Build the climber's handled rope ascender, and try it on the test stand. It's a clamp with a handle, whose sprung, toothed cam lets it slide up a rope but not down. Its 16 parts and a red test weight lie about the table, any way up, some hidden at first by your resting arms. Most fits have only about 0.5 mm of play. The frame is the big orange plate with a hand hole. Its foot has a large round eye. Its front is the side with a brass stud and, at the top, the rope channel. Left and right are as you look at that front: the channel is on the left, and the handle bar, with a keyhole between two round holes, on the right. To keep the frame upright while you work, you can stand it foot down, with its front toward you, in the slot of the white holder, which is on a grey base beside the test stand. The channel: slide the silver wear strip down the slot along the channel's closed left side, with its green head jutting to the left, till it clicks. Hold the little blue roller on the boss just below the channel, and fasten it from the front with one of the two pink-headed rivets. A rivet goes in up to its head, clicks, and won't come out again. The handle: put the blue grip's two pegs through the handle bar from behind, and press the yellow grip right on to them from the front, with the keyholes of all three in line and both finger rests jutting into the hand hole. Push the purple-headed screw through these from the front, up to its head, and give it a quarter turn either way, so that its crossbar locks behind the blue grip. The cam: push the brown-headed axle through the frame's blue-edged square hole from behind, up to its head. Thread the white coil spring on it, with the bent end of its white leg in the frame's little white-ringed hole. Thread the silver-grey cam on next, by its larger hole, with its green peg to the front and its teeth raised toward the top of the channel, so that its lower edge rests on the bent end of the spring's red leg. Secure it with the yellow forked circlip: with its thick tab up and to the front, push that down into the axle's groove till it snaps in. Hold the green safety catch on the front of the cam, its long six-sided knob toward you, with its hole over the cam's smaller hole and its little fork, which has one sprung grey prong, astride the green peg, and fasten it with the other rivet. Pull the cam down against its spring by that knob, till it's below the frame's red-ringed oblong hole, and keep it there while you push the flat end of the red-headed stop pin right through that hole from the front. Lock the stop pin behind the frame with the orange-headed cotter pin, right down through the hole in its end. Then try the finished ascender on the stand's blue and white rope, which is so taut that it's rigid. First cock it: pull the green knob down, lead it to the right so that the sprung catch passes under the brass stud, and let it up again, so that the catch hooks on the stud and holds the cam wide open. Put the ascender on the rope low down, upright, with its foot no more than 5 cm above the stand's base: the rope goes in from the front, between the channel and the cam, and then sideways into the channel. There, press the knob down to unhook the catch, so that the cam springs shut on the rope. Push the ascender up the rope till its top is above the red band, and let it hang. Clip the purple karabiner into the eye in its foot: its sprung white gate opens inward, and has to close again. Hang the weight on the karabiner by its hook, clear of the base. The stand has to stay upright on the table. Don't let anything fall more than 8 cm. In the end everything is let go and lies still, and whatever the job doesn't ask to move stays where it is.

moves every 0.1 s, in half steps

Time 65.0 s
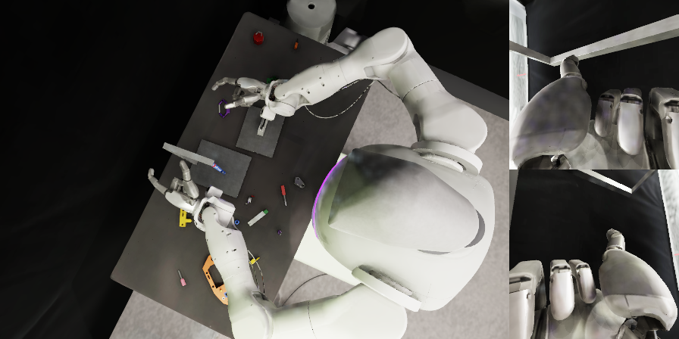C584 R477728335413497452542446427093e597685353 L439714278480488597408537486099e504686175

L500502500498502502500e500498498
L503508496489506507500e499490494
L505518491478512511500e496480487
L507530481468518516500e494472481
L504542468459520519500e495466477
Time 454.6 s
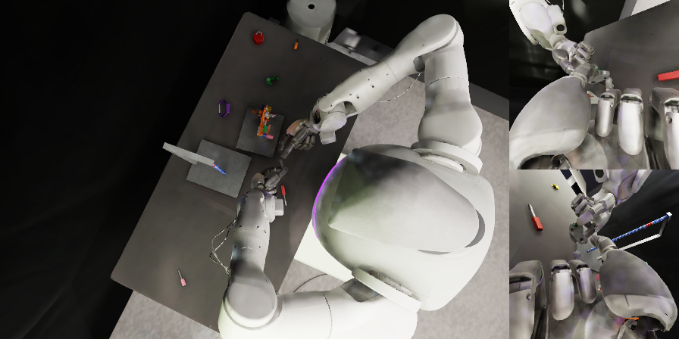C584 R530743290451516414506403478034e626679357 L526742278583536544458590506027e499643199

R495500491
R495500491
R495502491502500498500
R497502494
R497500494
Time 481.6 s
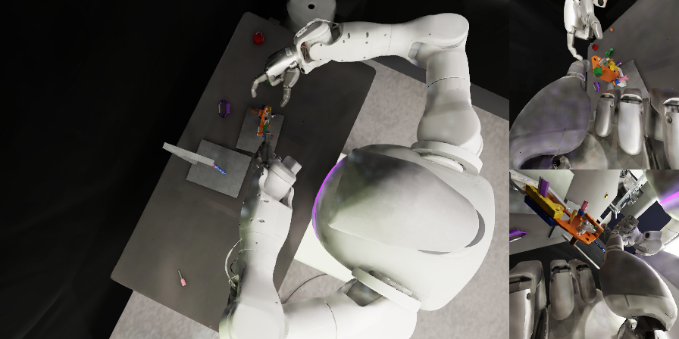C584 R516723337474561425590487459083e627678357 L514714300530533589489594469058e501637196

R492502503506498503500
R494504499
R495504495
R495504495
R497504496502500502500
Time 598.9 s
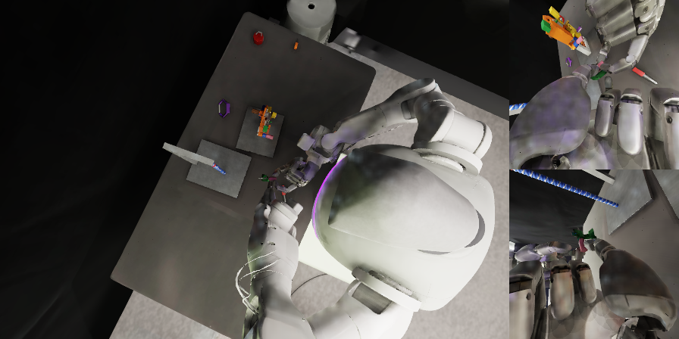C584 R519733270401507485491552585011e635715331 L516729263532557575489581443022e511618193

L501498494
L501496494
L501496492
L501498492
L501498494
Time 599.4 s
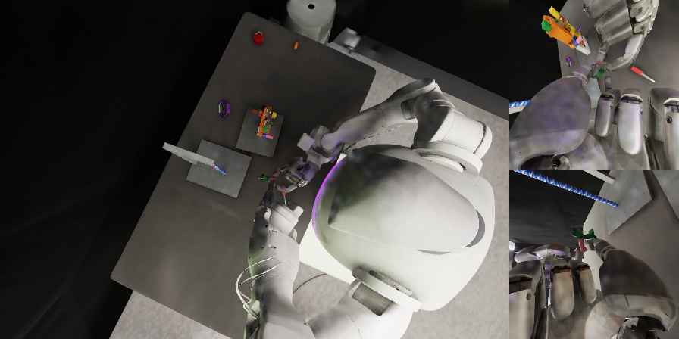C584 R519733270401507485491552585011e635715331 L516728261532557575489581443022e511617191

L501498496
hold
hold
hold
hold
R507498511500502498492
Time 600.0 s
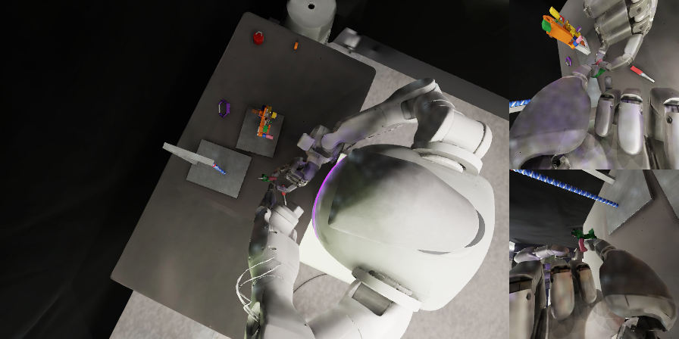C584 R519733270401507485491552585011e635715331 L516728261532557575489581443022e511617191

R512496520500506498492
R513498524498506498492
R515496524499506496492
R515496524499506496492
R515496524498506498492
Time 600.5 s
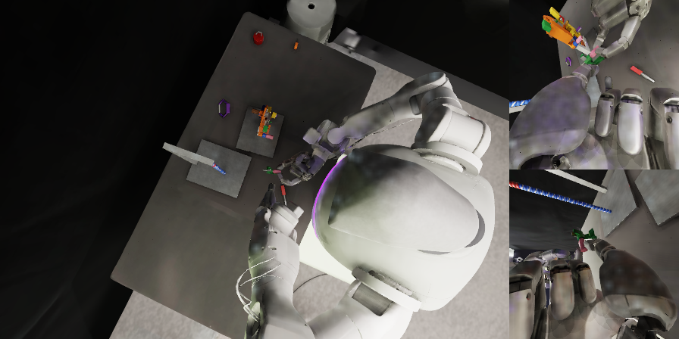C584 R523732277401510491497553585011e641710334 L516728261532557575489581443022e511617191

R510496517500506498492
R510498515500506498492
R514498520498506498492
R515496524499506496492
R515496524499506496492
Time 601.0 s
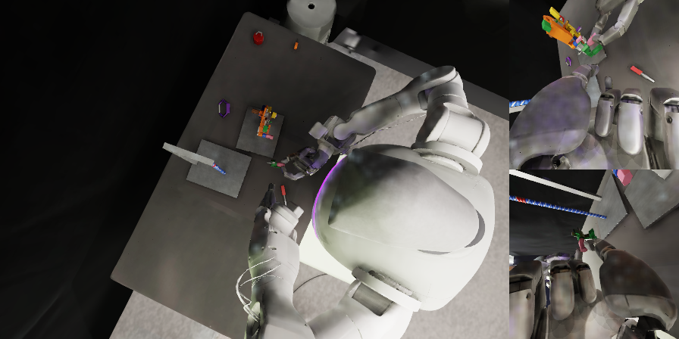C584 R526731282401512496503554584011e644706336 L516728261532557575489581443022e511617191

R515496524498506498492
R515496522498506498492
R510498517
R510496517500504498492
R513496522498506498492
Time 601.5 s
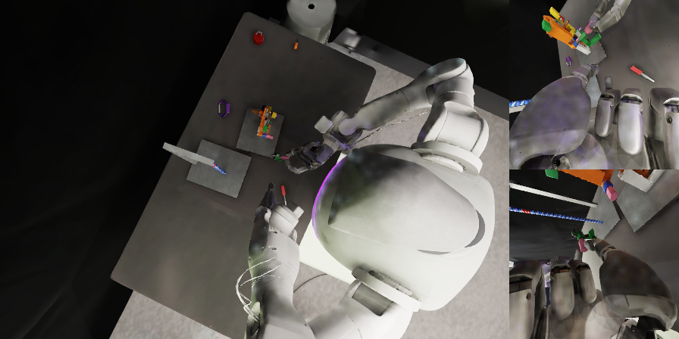C584 R530730288401514501509555583011e648700339 L516728261532557575489581443022e511617191

R513496524498506498492e518482502
R513496524501506496492e518482502
R515498522499506496492
R513498522498506498492
R509498523
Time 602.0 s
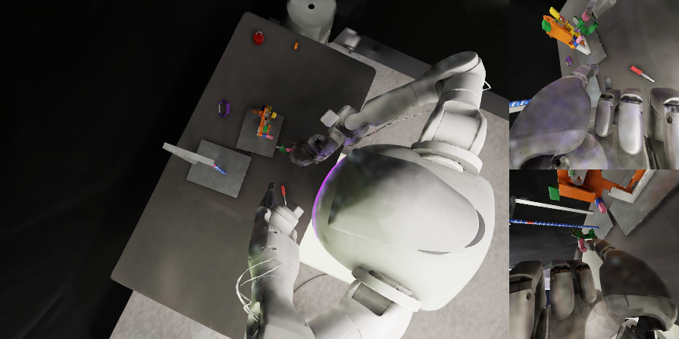C584 R533729295402517506515556582011e652694341 L516728261532557575489581443022e511617191

R507498525
R509498525500502498492
R507500521
R505500521e508494497
R503500523e511496495
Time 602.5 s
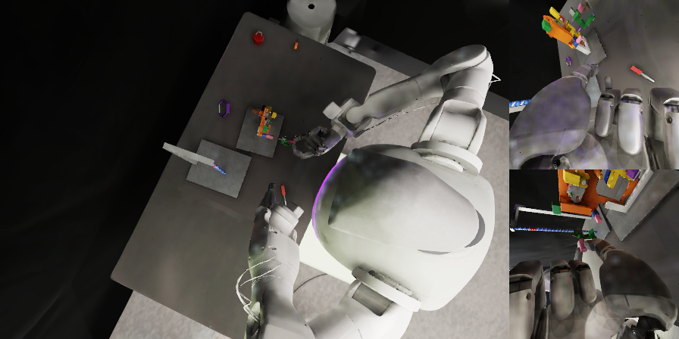C584 R535728301402518507516555582011e653689343 L516728261532557575489581443022e511617191

R503500521
R504500519
R502500512
R501500510e509506491
R502500512e512508487
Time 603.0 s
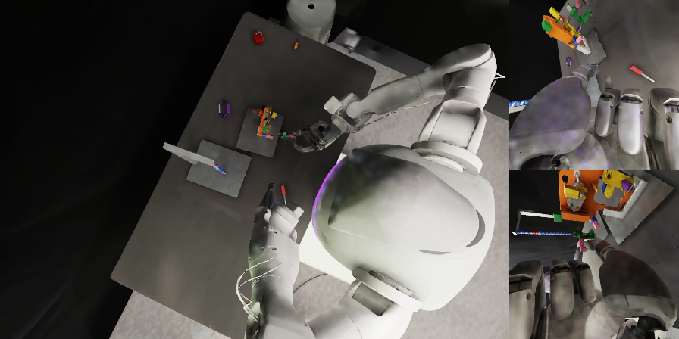C584 R535728305402518507516555582011e654688343 L516728261532557575489581443022e511617191

R502500512
R502500512
R502500512
R501500510e512512485
R501500508e515518480
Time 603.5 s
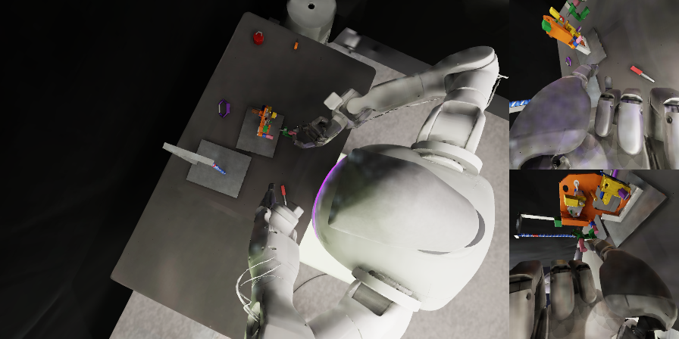C584 R536728308402518507516555582011e656689341 L516728261532557575489581443022e511617191

R501500504
R497500504
R496500503
R494500503e507524481
R494500503e509528475
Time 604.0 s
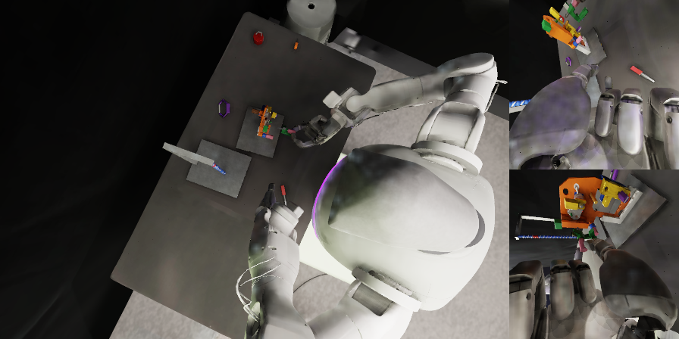C584 R535728309402518507516555582011e657692338 L516728261532557575489581443022e511617191

R494500503
R494500503
R494500503
R494500503e502518486
R494500503e502520482
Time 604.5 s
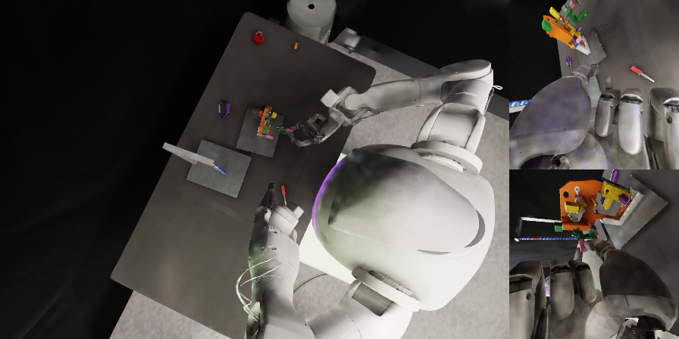C584 R533728310402518507516555582011e657695336 L516728261532557575489581443022e511617191

R494500503
R496500503
hold
hold
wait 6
L500496516504500501500e494508499
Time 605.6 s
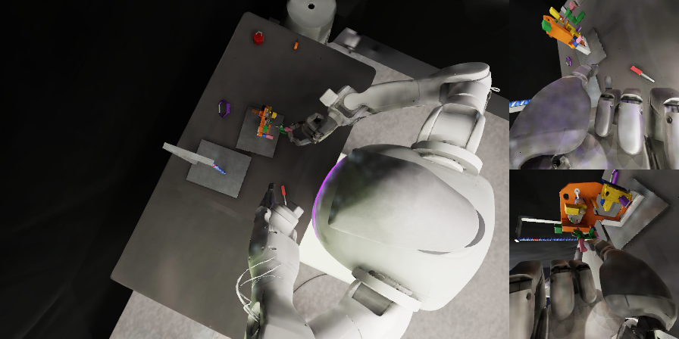C584 R532728311402518507516555582011e657697335 L516728262532557576489582443022e511618191

L500486559514504502500e480528499
L497472602524504501500e466552501
L488458623530502500500e460566499
L478446622532496500500e464570497
L473446595526492499500e473560494
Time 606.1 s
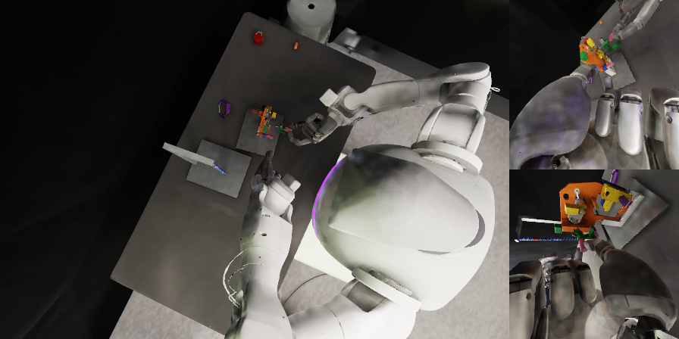C584 R532728311402518507516555582011e657697335 L513717289532538587487593465022e503630190

L479464556516494498500e484538496
L491488519506498499500e494516499
hold
hold
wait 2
R496500501
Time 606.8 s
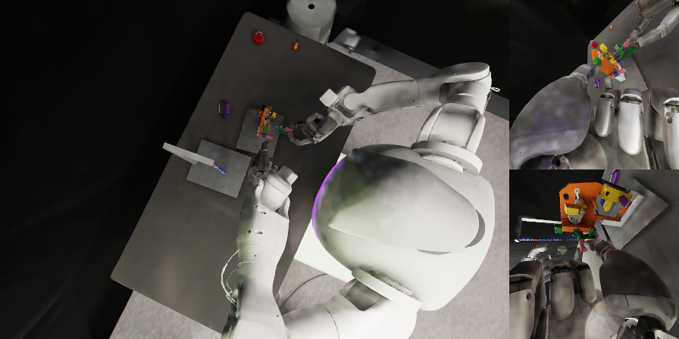C584 R532728311402518507516555582011e657697335 L511714294531533589488594469022e501635190

R494502501
R494502503500498498492
R494502503
R496500501
R496500501500498500492
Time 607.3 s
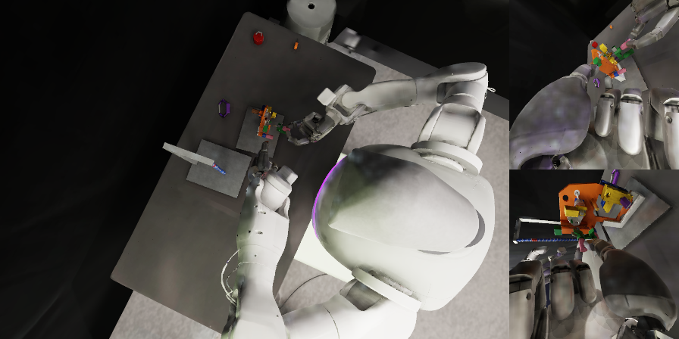C584 R531729312402518506516555582011e656698335 L511714294531533589488594469022e501635190

R494502503
R494502503
R496500501500498498492
R494500501
R494500503
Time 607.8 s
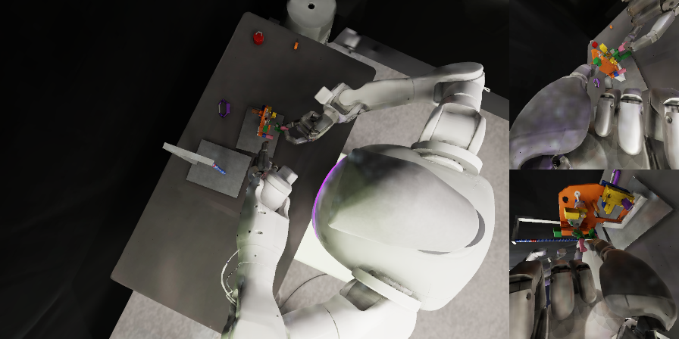C584 R529729312402519505515555582011e654698336 L511714294531533589488594469022e501635190

R496500503
hold
hold
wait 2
R498502500
hold
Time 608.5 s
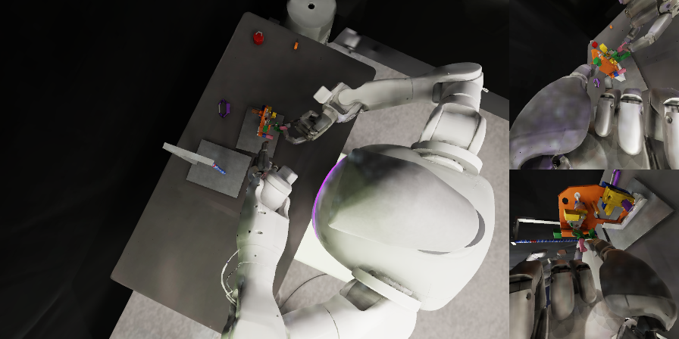C584 R528729313402519505515555582011e653699336 L511714294531533589488594469022e501635190

R496500501
R496500501
R496500501
R496500501e492494511
R496500501e492492513
